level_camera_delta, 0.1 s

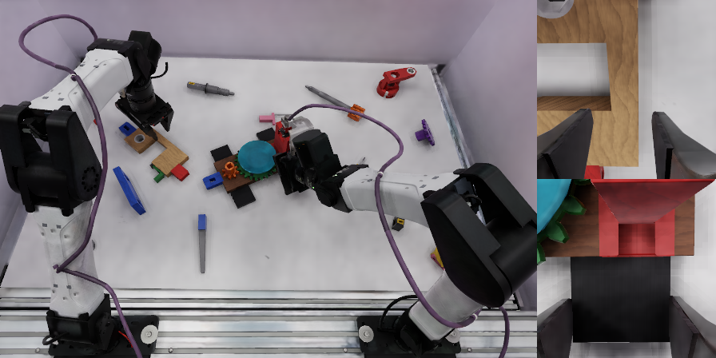R 83 685 364, -31 71 63, 89 -1 45, 50. L -261 644 466, -20 97 17, 64 0 77, 34. Camera 704, 3 89 46, 100 -3 0

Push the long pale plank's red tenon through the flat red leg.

R504499477500510501459 L500500500500500500499
